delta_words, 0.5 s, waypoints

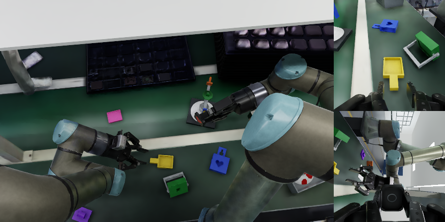R 117 807 362, -92 5 -40, -3 -100 -7, 39. L -86 973 281, 73 68 -6, -8 0 -100, 40. Camera 1024, 0 90 43, 100 0 0

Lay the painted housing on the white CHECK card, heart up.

R right 7 up 5 away 12 tipnear 4 cw 2 tipleft 2 close 10 L right 0 tipaway 0 open 1
